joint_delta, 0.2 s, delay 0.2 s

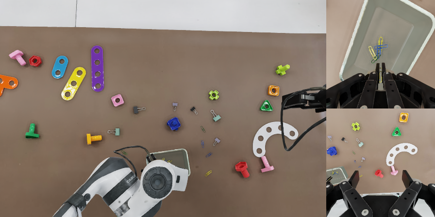R joints 4 -2 0 -96 0 93 10, 539 -356 346, -2 1 -100, -8 -100 -1, 88. L joints -36 8 -17 -130 -1 136 9, 343 7 44, -5 -2 -100, -84 -54 5, 7. Camera 451 16 883, 15 -3 -99, 1 -100 3

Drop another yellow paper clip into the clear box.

R500500500500500500500501 L497511501528537490462493
